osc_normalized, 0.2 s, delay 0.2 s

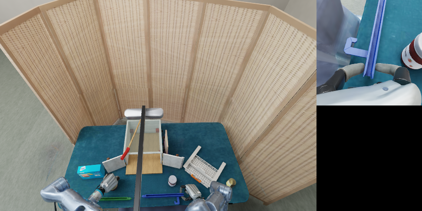R 199 -209 54, -10 63 -77, 97 22 5, 16, tips 8 105 109, -1 119 140, -13 85 74, -31 81 76, -47 82 64. L 272 288 111, 42 31 -85, 63 -78 3, 85, tips -13 72 134, -2 146 149, 13 71 73, 29 75 69, 47 77 66. Camera -111 -37 1283, 69 -1 -73, 0 -100 1

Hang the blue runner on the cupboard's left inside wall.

[-0.027, 0.129, 0.016, 0.090, 0.160, -0.124, 1.00, 0.000, 0.000, 0.000, 0.000, 0.000, 0.000, 0.000, 0.000, 0.000, 0.000, 0.000, 0.000, 0.000, 0.000, 0.000, -0.068, -0.038, 0.151, -0.018, 0.001, 0.018, -0.88, 0.000, 0.000, 0.000, 0.000, 0.000, 0.000, 0.000, 0.000, 0.000, 0.000, 0.000, 0.000, 0.000, 0.000, 0.000]
